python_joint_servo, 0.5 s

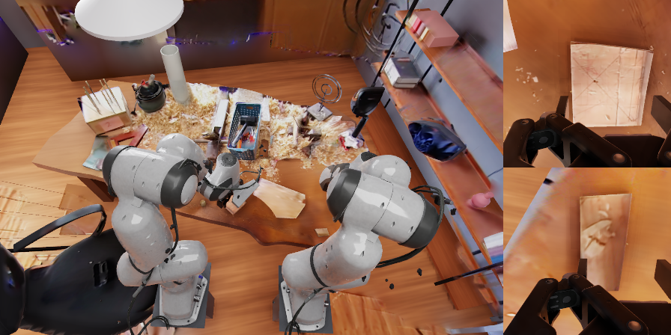R joints 4 -1 -31 -157 -3 156 -47, 352 -415 73, -1 -1 -100, -37 93 0, 73. L joints 12 9 -32 -157 17 164 -90, 356 79 25, 0 0 -100, -79 62 0, 89. Camera -171 -5 1188, 52 0 -86, 4 -100 3
right.servo_j([0.075, -0.023, -0.541, -2.748, -0.054, 2.730, -0.814])
right.gripper.move(0.073)
left.servo_j([0.203, 0.159, -0.558, -2.740, 0.301, 2.866, -1.566])
left.gripper.move(0.089)

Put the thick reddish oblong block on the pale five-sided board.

right.servo_j([0.070, 0.016, -0.546, -2.724, 0.015, 2.735, -0.853])
right.gripper.move(0.082)
